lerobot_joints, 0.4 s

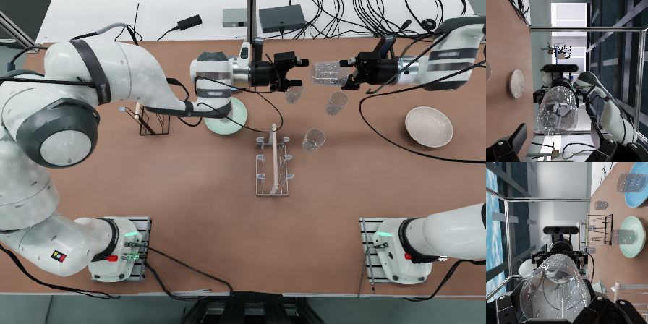R joints 1 7 -1 -133 90 90 -51, 485 -251 343, 1 100 0, 0 0 -100, 80. L joints -26 33 -20 -96 -112 128 49, 482 -155 348, -1 -100 0, -1 0 100, 89. Camera -10 29 936, 32 2 -95, 0 -100 -2
{"right_j1.pos": 0.6, "right_j2.pos": 7.2, "right_j3.pos": -0.9, "right_j4.pos": -133.0, "right_j5.pos": 89.9, "right_j6.pos": 90.1, "right_j7.pos": -51.3, "right_grip.pos": 90, "left_j1.pos": -26.1, "left_j2.pos": 33.1, "left_j3.pos": -20.1, "left_j4.pos": -95.9, "left_j5.pos": -112.0, "left_j6.pos": 127.9, "left_j7.pos": 49.4, "left_grip.pos": 100}

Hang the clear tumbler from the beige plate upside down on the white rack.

{"right_j1.pos": 0.6, "right_j2.pos": 6.8, "right_j3.pos": -0.9, "right_j4.pos": -133.4, "right_j5.pos": 89.8, "right_j6.pos": 90.3, "right_j7.pos": -51.3, "right_grip.pos": 45, "left_j1.pos": -26.0, "left_j2.pos": 32.9, "left_j3.pos": -20.1, "left_j4.pos": -96.2, "left_j5.pos": -112.0, "left_j6.pos": 127.7, "left_j7.pos": 49.5, "left_grip.pos": 100}
